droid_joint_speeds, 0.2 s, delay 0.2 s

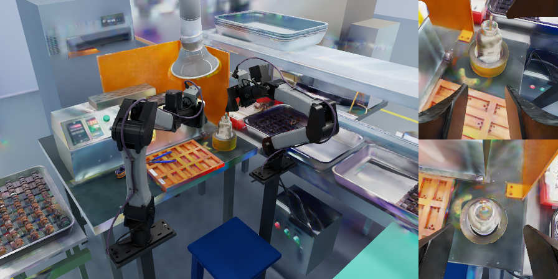R joints -5 37 39 -30 -11 -5, 250 -302 213, 88 12 -46, 13 -99 -1, 82. L joints -53 94 58 23 21 4, 248 -119 212, 26 -94 -20, -96 -27 1, 44. Camera -691 588 828, 67 -53 -52, -62 -78 0

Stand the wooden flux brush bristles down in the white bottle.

[-0.26, 0.03, 0.42, -0.38, -0.22, -0.14, 0.00, 0.00, 0.00, 0.00, 0.00, 0.00, 0.00, 0.50]
